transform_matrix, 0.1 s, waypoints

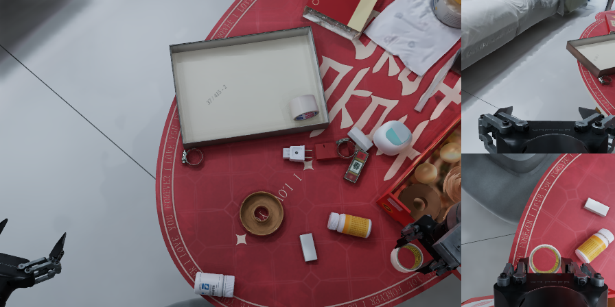R 233 -307 83, -16 21 -96, 80 59 0, 47. L 299 330 129, 77 -22 -59, -25 -97 3, 104. Camera 163 4 1101, 25 -1 -97, -2 -100 0
right matrix: -0.572 0.805 -0.159 0.233 0.776 0.593 0.213 -0.307 0.266 -0.001 -0.964 0.083; gripper: 0.047
left matrix: 0.581 -0.255 0.773 0.299 -0.128 -0.966 -0.223 0.330 0.804 0.031 -0.594 0.129; gripper: 0.104

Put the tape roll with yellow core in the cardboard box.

right matrix: -0.579 0.800 -0.157 0.284 0.773 0.600 0.206 -0.278 0.260 -0.002 -0.966 0.093; gripper: 0.003
